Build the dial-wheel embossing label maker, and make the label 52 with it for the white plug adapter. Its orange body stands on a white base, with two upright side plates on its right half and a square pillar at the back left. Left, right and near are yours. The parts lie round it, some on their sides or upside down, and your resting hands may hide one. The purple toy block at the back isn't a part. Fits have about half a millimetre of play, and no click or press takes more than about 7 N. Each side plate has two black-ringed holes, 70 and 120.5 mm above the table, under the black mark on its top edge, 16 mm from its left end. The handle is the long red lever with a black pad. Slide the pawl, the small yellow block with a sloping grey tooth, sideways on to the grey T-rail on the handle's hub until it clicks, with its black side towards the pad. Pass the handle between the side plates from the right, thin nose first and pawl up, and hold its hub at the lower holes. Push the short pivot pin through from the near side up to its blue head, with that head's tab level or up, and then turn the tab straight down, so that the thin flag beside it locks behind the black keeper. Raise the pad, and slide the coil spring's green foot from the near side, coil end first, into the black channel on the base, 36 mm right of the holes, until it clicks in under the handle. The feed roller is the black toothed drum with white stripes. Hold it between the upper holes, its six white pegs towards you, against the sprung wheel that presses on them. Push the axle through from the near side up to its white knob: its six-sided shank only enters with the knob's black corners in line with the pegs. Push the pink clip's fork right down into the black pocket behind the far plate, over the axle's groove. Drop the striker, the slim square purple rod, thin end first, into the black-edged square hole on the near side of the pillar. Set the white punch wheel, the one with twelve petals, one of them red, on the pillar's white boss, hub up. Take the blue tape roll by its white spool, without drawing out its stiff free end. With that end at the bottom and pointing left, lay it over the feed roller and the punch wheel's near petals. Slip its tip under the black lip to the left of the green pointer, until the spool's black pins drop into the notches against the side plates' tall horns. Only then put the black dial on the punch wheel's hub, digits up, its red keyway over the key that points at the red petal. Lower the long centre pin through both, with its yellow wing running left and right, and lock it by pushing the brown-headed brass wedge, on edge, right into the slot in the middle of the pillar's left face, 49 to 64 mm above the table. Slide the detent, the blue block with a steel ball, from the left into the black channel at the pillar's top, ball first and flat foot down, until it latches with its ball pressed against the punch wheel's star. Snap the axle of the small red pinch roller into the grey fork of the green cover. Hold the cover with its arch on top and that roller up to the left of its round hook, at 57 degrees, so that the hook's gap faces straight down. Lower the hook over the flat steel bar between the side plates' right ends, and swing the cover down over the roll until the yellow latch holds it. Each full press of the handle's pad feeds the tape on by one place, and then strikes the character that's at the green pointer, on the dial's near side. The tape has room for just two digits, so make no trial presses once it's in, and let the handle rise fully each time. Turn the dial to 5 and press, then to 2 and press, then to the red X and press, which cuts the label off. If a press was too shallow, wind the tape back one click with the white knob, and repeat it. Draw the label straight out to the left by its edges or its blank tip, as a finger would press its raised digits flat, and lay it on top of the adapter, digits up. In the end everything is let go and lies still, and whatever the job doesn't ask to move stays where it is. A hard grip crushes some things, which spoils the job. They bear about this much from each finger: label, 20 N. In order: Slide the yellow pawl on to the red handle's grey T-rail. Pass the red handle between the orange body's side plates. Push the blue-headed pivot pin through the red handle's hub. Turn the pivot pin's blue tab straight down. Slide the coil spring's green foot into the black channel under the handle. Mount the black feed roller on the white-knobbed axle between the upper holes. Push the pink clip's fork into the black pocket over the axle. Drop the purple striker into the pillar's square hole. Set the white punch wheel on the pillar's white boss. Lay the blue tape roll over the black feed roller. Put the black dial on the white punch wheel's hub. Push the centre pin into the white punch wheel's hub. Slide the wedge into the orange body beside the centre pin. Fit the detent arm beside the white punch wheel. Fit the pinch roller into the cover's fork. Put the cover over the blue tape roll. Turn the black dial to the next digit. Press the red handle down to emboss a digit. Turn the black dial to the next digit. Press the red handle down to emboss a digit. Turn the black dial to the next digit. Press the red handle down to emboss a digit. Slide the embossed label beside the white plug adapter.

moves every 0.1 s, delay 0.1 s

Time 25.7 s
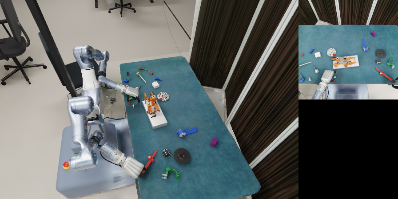C547 R482758353528582550587501451048e428679328 L467773484501588452600500502046e410702549

L499505497
L499505497
L500507498
L500506498
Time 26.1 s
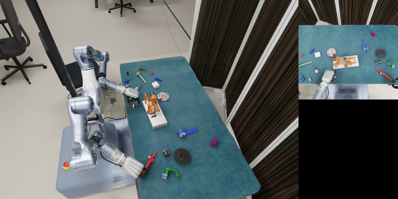C547 R482758353528582550587501451048e428679328 L467775484501588452600500502046e410703548

L499503498
L499502498
L499503499
L499503499
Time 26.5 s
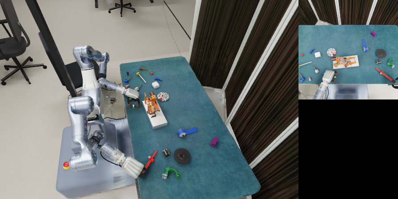C547 R482758353528582550587501451048e428679328 L467776483501588452600500502046e409704547

L499503499
L499503499
L499504499
L499503499
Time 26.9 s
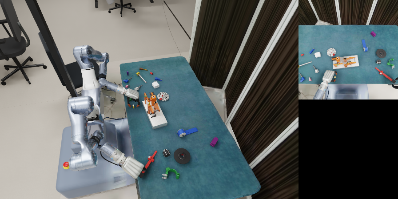C547 R482758353528582550587501451048e428679328 L467777483501588452600500502046e409704547

L499503499
L499503499
L499503499
L499503498
